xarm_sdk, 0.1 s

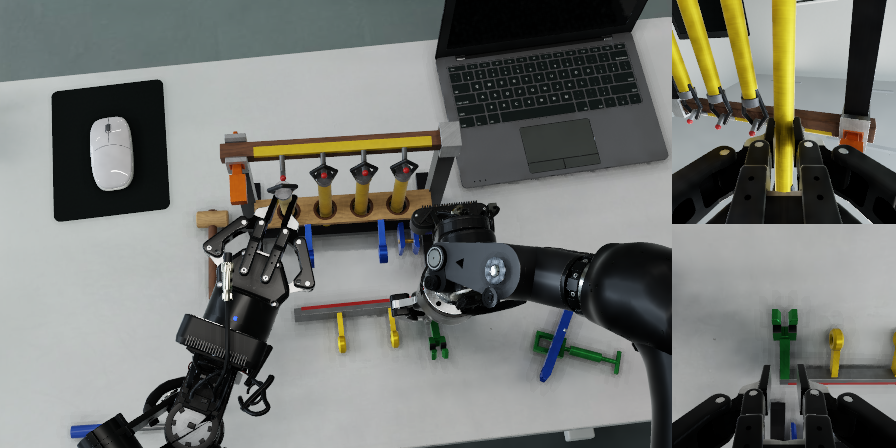R 363 -104 63, 4 0 -100, 0 100 0, 25. L 461 80 255, 90 -42 9, 41 91 9, 16. Camera 93 54 1212, 33 -3 -94, -9 -100 0
right.set_servo_cartesian([363.2, -103.8, 63.3, 179.9, 2.1, -179.8])
right.set_gripper_position(240)
left.set_servo_cartesian([460.5, 80.0, 254.8, 47.4, 82.7, 22.6])
left.set_gripper_position(155)

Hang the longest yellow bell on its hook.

right.set_servo_cartesian([363.4, -103.4, 61.6, 180.0, 2.2, -179.7])
right.set_gripper_position(238)
left.set_servo_cartesian([461.4, 80.1, 250.1, 48.2, 82.7, 23.5])
left.set_gripper_position(0)
